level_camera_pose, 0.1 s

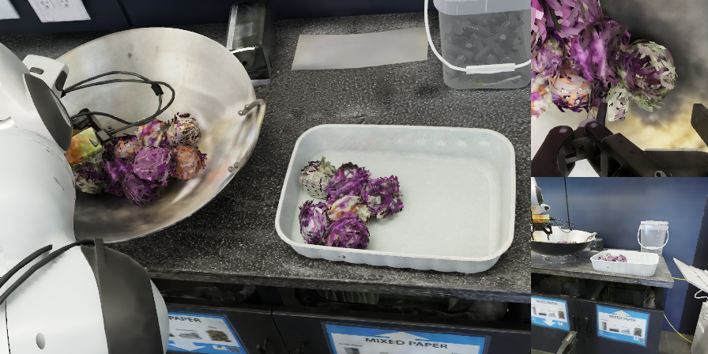R -500 744 681, -11 94 31, -91 3 -41, 79. Camera 873, -17 78 61, 98 21 0
R375686420489594531409503459079

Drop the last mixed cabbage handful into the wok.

R375685419489595530409503459078
